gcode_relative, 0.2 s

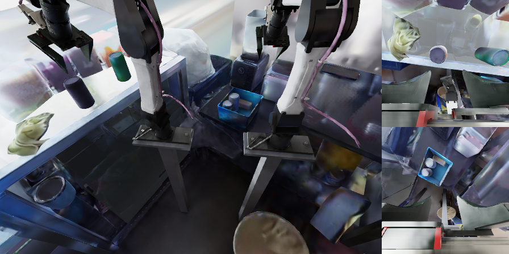R 366 -185 424, 46 0 -89, 6 -100 2, 70. L 73 492 541, 15 47 -87, 94 -34 -2, 87. Camera -423 -3 818, 65 16 -74, 16 -98 -7

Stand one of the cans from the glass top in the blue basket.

T1 G91 G1 X-12.0 Y-9.5 Z19.9 A0.3 B0.7 C-0.3 S70.1
T2 G91 G1 X-7.4 Y10.2 Z-4.4 A0.4 B-0.6 C3.1 S87.0
